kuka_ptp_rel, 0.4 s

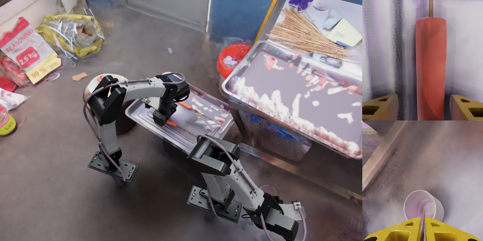R joints -103 67 21 -18 -44 -24, 65 -466 265, 61 -46 -65, -79 -47 -40, 2. L joints -32 100 71 -64 -9 -110, 265 96 287, 4 17 -99, 98 -21 0, 40. Camera -292 -201 1208, 52 20 -83, 35 -94 0

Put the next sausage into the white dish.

R: PTP_REL {A1 -1.16, A2 -0.04, A3 -0.12, A4 -0.71, A5 -1.39, A6 -1.28}
R: GRIP(39.6)
L: PTP_REL {A1 0.03, A2 0.31, A3 0.29, A4 -0.17, A5 0.03, A6 0.00}
L: GRIP(27.0)
